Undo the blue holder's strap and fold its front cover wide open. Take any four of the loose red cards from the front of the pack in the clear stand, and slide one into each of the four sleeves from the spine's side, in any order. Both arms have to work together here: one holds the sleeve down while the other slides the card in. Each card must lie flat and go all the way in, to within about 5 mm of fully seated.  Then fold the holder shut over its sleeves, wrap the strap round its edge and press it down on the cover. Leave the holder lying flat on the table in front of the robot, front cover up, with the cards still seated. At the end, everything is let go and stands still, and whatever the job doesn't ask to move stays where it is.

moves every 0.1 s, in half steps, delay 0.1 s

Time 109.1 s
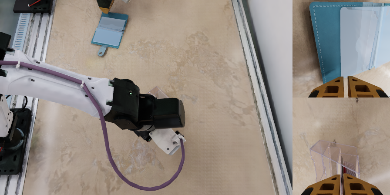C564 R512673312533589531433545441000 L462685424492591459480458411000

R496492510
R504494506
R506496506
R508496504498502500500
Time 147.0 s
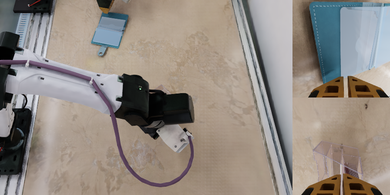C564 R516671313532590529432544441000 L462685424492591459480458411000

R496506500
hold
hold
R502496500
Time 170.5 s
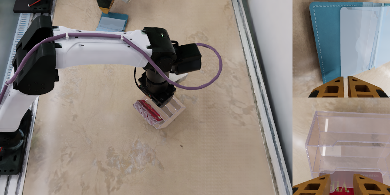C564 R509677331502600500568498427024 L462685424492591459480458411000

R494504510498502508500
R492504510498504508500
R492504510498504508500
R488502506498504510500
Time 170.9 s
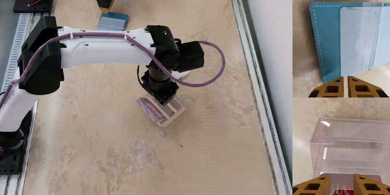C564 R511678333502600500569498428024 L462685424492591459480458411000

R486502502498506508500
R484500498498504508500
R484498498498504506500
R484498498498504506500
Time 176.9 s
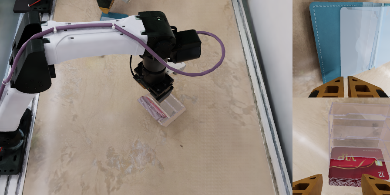C564 R506667332499600499568500427042 L462685424492591459480458411000

hold
R502512494
R502522490500500496500
R502522490
R506514490
R510506490502500492500
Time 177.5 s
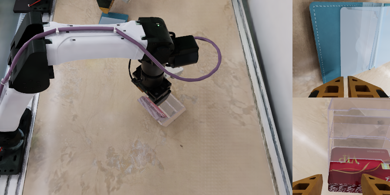C564 R504671331498600498568500427042 L462685424492591459480458411000

R508502492502498494500
R506502492
R504504494
R500506492
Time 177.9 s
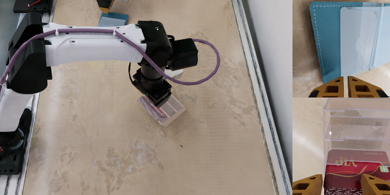C564 R505673330499600499568500427042 L462685424492591459480458411000

R498506492
R502502494
R504498494
R502498496500502498500
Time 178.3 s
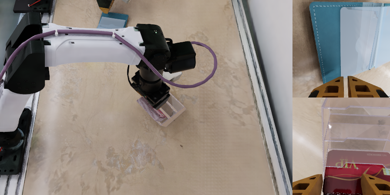C564 R504674330500600499568500427042 L462685424492591459480458411000

R498498496500502500500
R498498496
R498498496
R498498496
R498498496
R498498496
R498498496
R500496496
R500496498
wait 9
R506498500500502498500
R512498502500504496500
R512498502502504496500
R512498502502504496500
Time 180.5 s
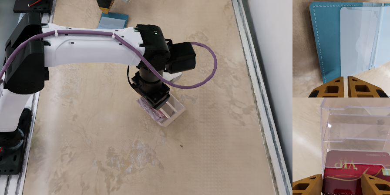C564 R504674330500600499568499427042 L462685424492591459480458411000

R512498502502504496500
R512498504
R512498506
R512498506
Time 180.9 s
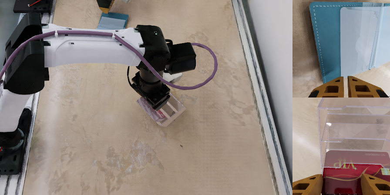C564 R504674329500600499567499426042 L462685424492591459480458411000

R512498506
R512498506
R510498506
R508500504
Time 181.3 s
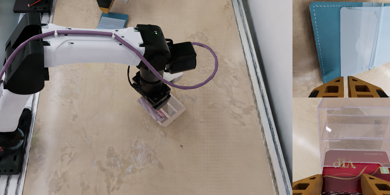C564 R505674329501600499567499426042 L462685424492591459480458411000

R504504504
R504504504
R504504504
R504504504
R504504504
R504504504
R504504502
R504504504
R502504502
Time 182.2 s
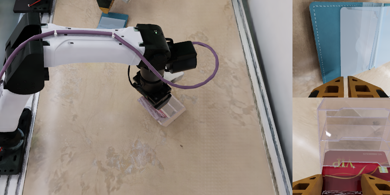C564 R505673330502600500566499425042 L462685424492591459480458411000

R502504502
R502504502
R502504502
R502504502
R502504502
R502504502
R502504502
R496502500
R492502498498498504500
R492502498
R492502498
R492504498
R490504498
R490504498
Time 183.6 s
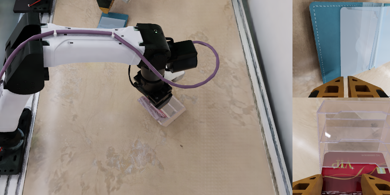C564 R506673330503600500566498425042 L462685424492591459480458411000

R490506498
R490506498
R490506498
R490506498
R490506498
R490506498
R490506496
R490506496
R490506496
R490506498
R490504498
R490504498
R490504496
R492504496
R492504496
R492504498
R492506498
R492506498
R492504498
R492504498
R492504496
R492504496
R492504498
R492504498
R492504498
R492504496
R492504496
R494504498
R494504498
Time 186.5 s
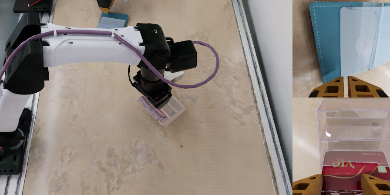C564 R505673330502600500566499425042 L462685424492591459480458411000

R494504498
R494504498
R494504498
R494504498
R494504496
R494504496
R496504496
R496504498
R496504498
R496504498
R496504498
R494506498
R492510496498496504500
R494506496498498502500
R496504498
R496504498
R496504498
R496504496
R498504496
R498504496
R498504498
R498504498
R498504498
R498504496
R498504498
R498504498
R498504498
R498504496
R498504496
R498504498
R498504498
R498504498
R498504498
R498504498
R498504498
R498504498
R498504500
R498504500
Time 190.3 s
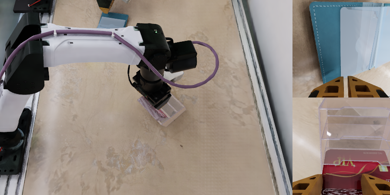C564 R505673330501600500567499426042 L462685424492591459480458411000

R498504500
R498504500
R496504498500500502492
R494504498500498502492
R494504498500496502487
R494504498500496502492
R494504498498496502488
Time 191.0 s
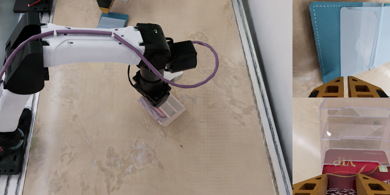C564 R505673330501600500568499426029 L462685424492591459480458411000

R492504500498496502492
R492504500500498502495
R494504498
R494504498
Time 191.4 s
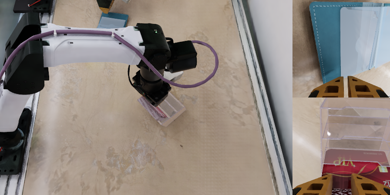C564 R505673330501600500569499427019 L462685424492591459480458411000

R494504498
R494504498
R494504498
R494504498
R494504498
R496502498
hold
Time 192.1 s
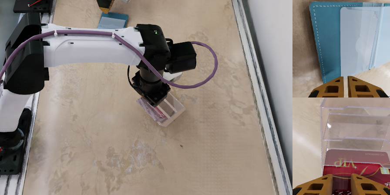C564 R504674329500600499569500428019 L462685424492591459480458411000

hold
hold
R500498502500500500511
R500498502500500500511
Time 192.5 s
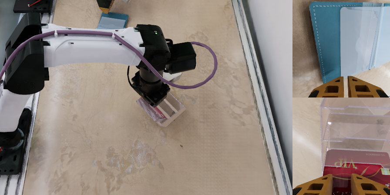C564 R504674329500600499569500428021 L462685424492591459480458411000

R500498500500500500517
R500498500500500500511
R500498500500500500506
hold
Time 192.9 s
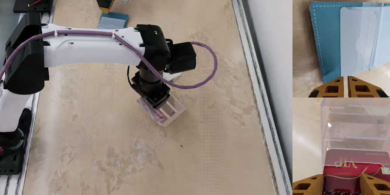C564 R504674329500600499569500428039 L462685424492591459480458411000

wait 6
R500498500500498500494
R500498500500494500494
R500498500500492500488
R502498500500490500491
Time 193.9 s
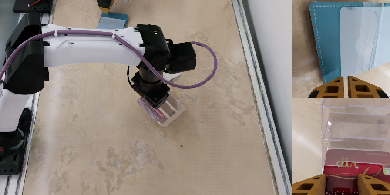C564 R504674329499600499570500429032 L462685424492591459480458411000

R502498500500490500487
R502498500500490498492
R504498500500492498500
R504498500
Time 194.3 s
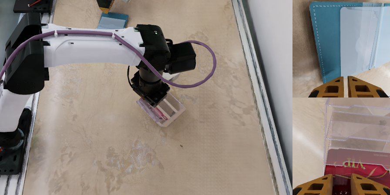C564 R504674329499600499573500432018 L462685424492591459480458411000

R504498500
R504498502
R504498502
R504498502
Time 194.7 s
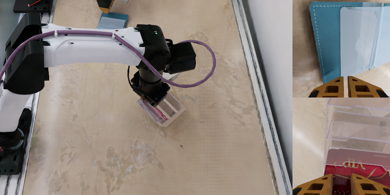C564 R504674329499600499574500433018 L462685424492591459480458411000

R504498500
R504498500
R504498500
R504498500
R504498502
hold
R504498502
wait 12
R504488502500502500500
R504478504
R506462496500500502500
R500454484
R492458478500506510500
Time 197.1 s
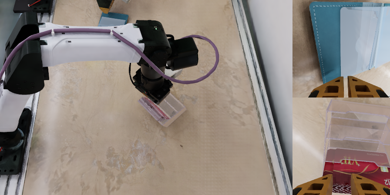C564 R506669330503600500575498433018 L462685424492591459480458411000

R484470474502512514500
R487486472508526512500
R490496478514538508500
R492504484520550508500
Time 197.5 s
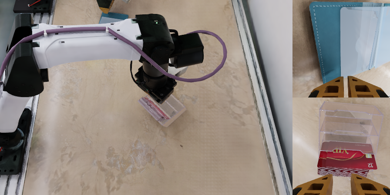C564 R508663326504600501571498430018 L462685424492591459480458411000

R494506490522554508500
R496504494524558506500
R500498496526558502500
R502496496526560500500
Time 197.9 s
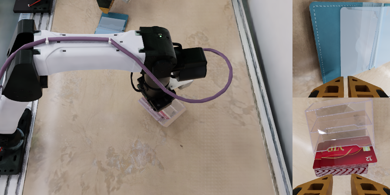C564 R508665323502600508552506415018 L462685424492591459480458411000

R504492496526560498500
R508490496526560498500
R510492496526558498500
R510492496526558498500
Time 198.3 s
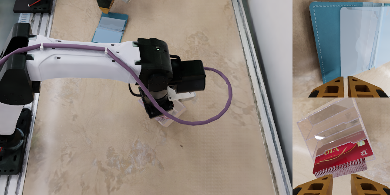C564 R508665320505599516528514405018 L462685424492591459480458411000

R510494496526560498500
R510492496526560498500
R512490496526560496500
R514490494528558497500
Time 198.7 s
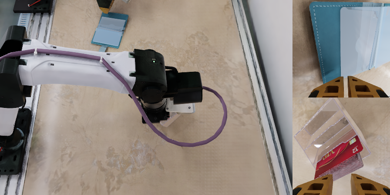C564 R509666318509597522502522403018 L462685424492591459480458411000

R516490494528558497500
R518490494528558497495
R518490494526558496495
R516490494526558496500
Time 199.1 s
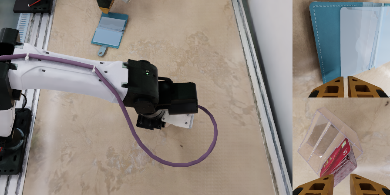C564 R510667316516595528476531408015 L462685424492591459480458411000

R516488494526558496500
R518488492526560494500
R520488492528560495500
R520488490528560495500
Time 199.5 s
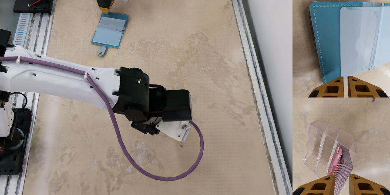C564 R510667313524592530453538420014 L462685424492591459480458411000

R522488490528558495500
R522496496520544494500
R520500502514530494500
R518504504510518496500
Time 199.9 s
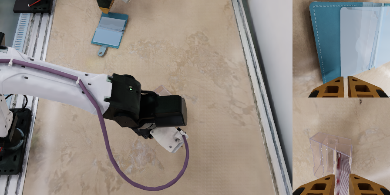C564 R512668312532590531436544437014 L462685424492591459480458411000

R516506506508512496500
R512510506506510498500
R508512506504506500500
R504512504504506500500
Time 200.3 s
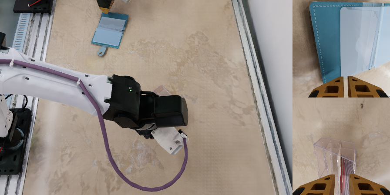C564 R514668311535589531433546442014 L462685424492591459480458411000

R502508502
R502504502
R502504502
R502504502
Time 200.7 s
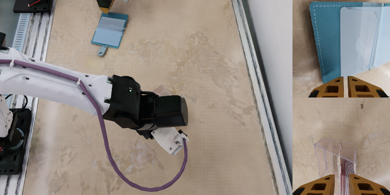C564 R514668311535589530433546442014 L462685424492591459480458411000

R502504502
R502504502
R502504502
R502504502
R500504502
hold
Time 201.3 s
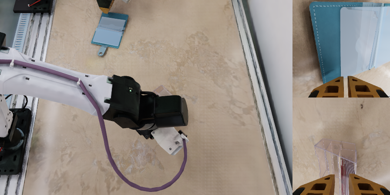C564 R514668311535588530432547443014 L462685424492591459480458411000

hold
hold
hold
R502506506498496502500
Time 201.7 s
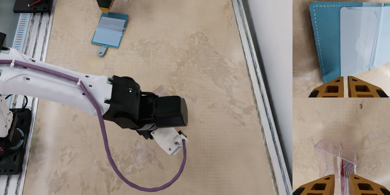C564 R514669311536588530432547444014 L462685424492591459480458411000

R504512510496492504500
R508518510498494502500
R512524510
R514526510498498502500
R516528510
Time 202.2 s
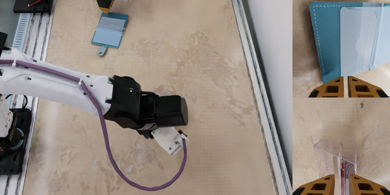C564 R514669312535588531432547444014 L462685424492591459480458411000

R514530512
R512528508
R508524506
R506522504
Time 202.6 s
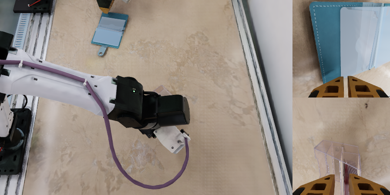C564 R516671313536588531433547443014 L462685424492591459480458411000

R502516504
R500512506500496504500
R500512506
R500512506
R500512506
R500512506
R500512506
R500508504
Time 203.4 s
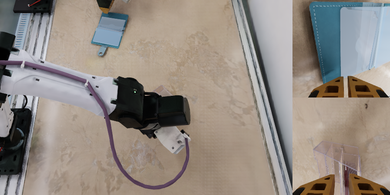C564 R516672313535588531432547443014 L462685424492591459480458411000

R502502504
R502502506
R502502506
R502502504
R502502504
R502502506
R502502504
R502502504
R502502504
R502500506
R502500504
R502500504
R502498504
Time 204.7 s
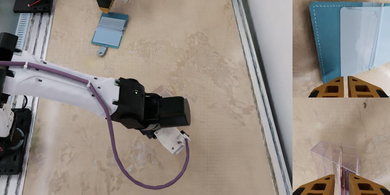C564 R516673313535588531432547443014 L462685424492591459480458411000

R502498504
R502498504
R502498504
R502496504
R500498504
hold
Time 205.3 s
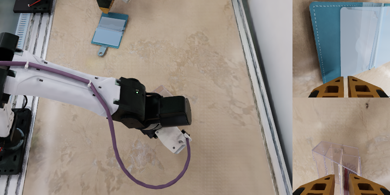C564 R516672314535588531433547443014 L462685424492591459480458411000

hold
hold
R496502498
R496504498
R496502498500498500487
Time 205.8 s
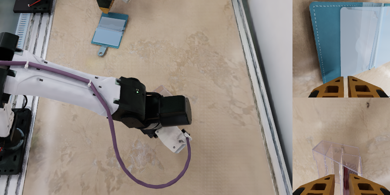C564 R516672314535588532433547442014 L462685424492591459480458411000

R498502498500500500487
R496502498
R498502498
R498504496
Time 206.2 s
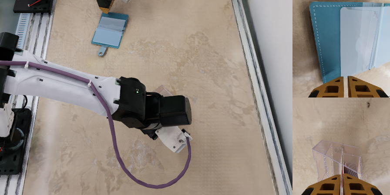C564 R516672314534588532433547442000 L462685424492591459480458411000

R498502496
R498502498
R498502498
R498502498
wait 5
R494488496
R490474496
R486462492
R486448490
R484428488
R484408488
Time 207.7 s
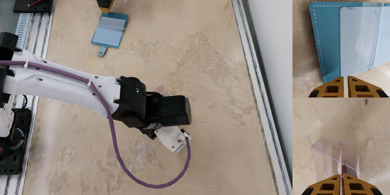C564 R515672314532589532432545442000 L462685424492591459480458411000

R484392484500498492500
R486384482500498492500
R488408484500500492500
R486436490500500494500
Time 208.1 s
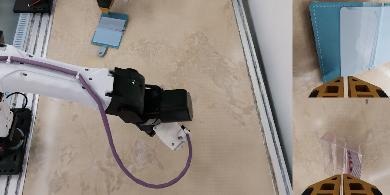C564 R514661313532589532433546442000 L462685424492591459480458411000

R486466492
R492478490498502496500
R496476490498502494500
R496476490498502494500
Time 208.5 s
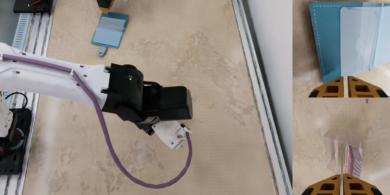C564 R513659312532589532432545442000 L462685424492591459480458411000

R498476490498502494500
R496476490498502494500
R496476490498502494500
R496476490498502494500
R496476490498502494500
R496476490498502494500
R496476490498502494500
R496480492
R498490496
hold
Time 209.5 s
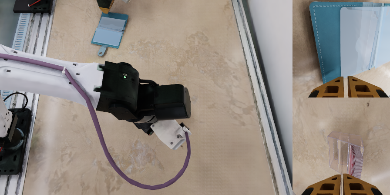C564 R513655311535588532433547442000 L462685424492591459480458411000

R498508500
R498508500
R498508498
R498508500
R498506500
R498508500
R498508498
R498508500
R498508500
R498508500
R498508500
R498508500
R498508500
R494494526502496500500
R489482554508490496500
R487472572510488494500
R478468592516484492500
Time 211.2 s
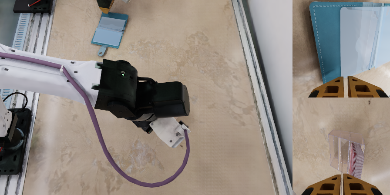C564 R512655314534588533435548441000 L462685424492591459480458411000

R472470600518484490500
R474478590520486492500
R472488586522484488500
R472496584524484486500
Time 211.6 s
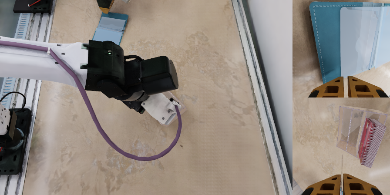C564 R506652327532586540441551437000 L462685424492591459480458411000

R464502587524480484500
R483492572522486484500
R485488574522484482500
R481490576524484482500
